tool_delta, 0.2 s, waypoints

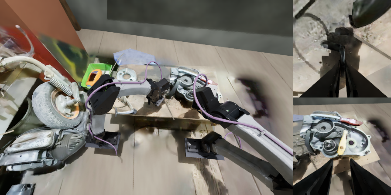R 273 542 278, 25 70 67, 94 -1 -35, 38. L 31 689 345, 13 98 15, 76 0 -65, 11. Camera 720, -5 87 48, 100 5 0

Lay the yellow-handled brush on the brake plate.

R500500500500500500499 L542445434503515490489
